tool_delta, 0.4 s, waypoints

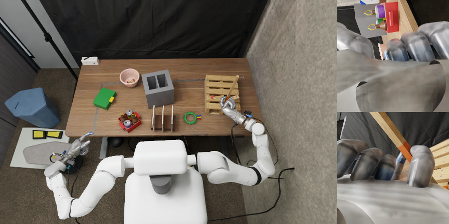R 384 1151 711, 7 -15 99, 100 7 -6, 11, tips -44 -159 215, -46 -192 218, -19 -163 137, 2 -167 131, 22 -172 125. L -511 1220 439, 96 -7 27, -17 65 74, 91, tips -53 115 214, -58 226 214, -11 152 136, 10 155 132, 31 158 127. Camera 1350, -1 89 46, 100 1 0

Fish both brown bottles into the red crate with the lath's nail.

R488500495499499500489t500500500i500500500r500500500 L500500500500500500501t500501500i500500500r500500500
